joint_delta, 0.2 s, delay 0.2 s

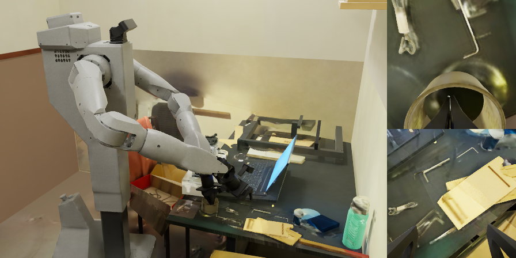R joints -64 -60 89 75 -62 -23 23, 695 -375 157, 48 39 -78, 63 -78 1, 74. L joints 59 -1 -98 -59 104 46 -37, 558 -239 28, 20 -15 -97, -64 -77 -1, 1. Camera 608 -1698 933, -9 94 -34, 100 9 0

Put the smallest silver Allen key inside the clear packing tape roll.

R500500500500500500500501 L488494508514487505509507
